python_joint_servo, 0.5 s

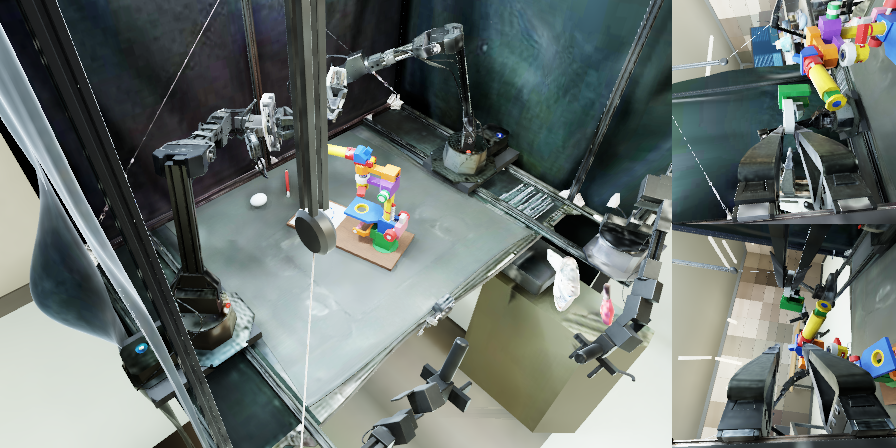R joints -52 16 10 92 96 -34, 166 -60 323, -69 72 8, 6 16 -98, 22. L joints 47 16 3 -89 96 -157, 146 36 335, -77 -64 2, 3 -6 -100, 8. Camera -682 661 1017, 54 -46 -71, -66 -75 0
right.servo_j([-0.913, 0.277, 0.170, 1.610, 1.683, -0.599])
right.gripper.move(0.022)
left.servo_j([0.824, 0.285, 0.052, -1.552, 1.672, -2.732])
left.gripper.move(0.008)

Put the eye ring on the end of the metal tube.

right.gripper.move(0.021)
left.servo_j([0.827, 0.317, 0.077, -1.594, 1.676, -2.728])
left.gripper.move(0.000)
